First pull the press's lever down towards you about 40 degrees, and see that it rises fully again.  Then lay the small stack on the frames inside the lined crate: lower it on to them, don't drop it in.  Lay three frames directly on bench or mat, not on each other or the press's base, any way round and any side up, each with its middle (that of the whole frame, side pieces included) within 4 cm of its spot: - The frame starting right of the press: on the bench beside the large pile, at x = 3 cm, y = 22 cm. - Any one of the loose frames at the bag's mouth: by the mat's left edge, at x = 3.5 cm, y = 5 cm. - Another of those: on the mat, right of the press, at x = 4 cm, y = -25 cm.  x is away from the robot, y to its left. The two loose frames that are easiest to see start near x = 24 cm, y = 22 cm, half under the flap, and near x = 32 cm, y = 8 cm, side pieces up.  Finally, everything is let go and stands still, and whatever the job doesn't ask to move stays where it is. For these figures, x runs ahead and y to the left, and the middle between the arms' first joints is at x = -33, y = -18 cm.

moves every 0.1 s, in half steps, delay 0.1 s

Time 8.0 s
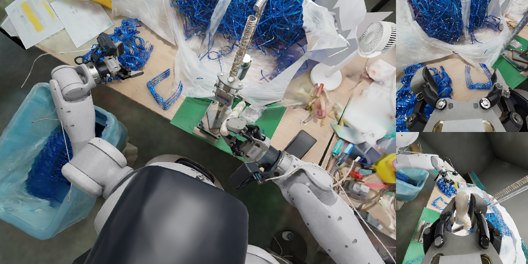C579 R515630282420491559547431554027e598624173 L443683359580528554556500417126e399703256

R515468526469498515490
R514470529469498515490
R516474532469498518490
R517474534469498518490
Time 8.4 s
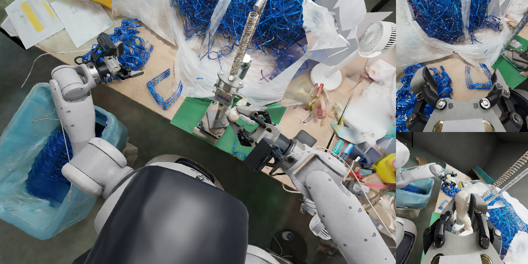C579 R519623288421494561556452568027e597619176 L443683359580528554556500417126e399703256

R517482530474496515490
R513486525477496512490
R509492518482498509490
R503496512487498506490
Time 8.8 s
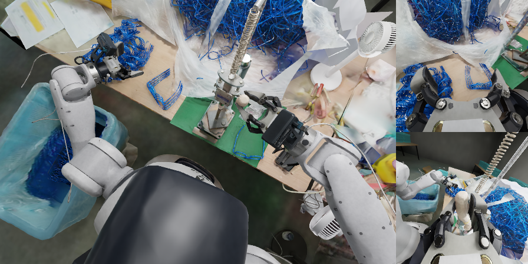C579 R523618295421496561560472575027e595615180 L443683359580528554556500417126e399703256

R499500503494498502534
R497502499497498499533
R497502499499500498528
R497502499502500499509
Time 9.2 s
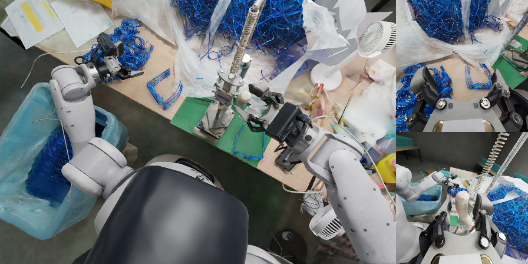C579 R524618296420497561559477577054e595614181 L443683359580528554556500417126e399703256

hold
hold
hold
hold
